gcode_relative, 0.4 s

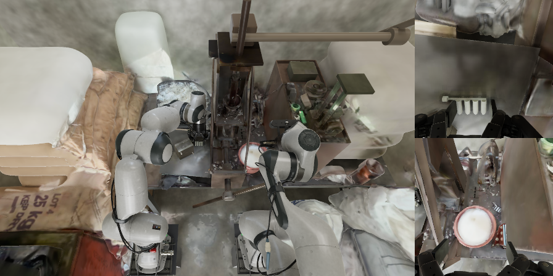R 349 -332 397, 49 -1 -87, -1 -100 0, 89. L 541 27 103, -30 0 -96, 1 -100 0, 56. Camera -171 -8 1266, 54 -1 -84, -1 -100 0

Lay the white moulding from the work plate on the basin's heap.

T2 G91 G1 X0.1 Y0.2 Z0.6 A0.1 B-0.1 C-0.1 S6.4
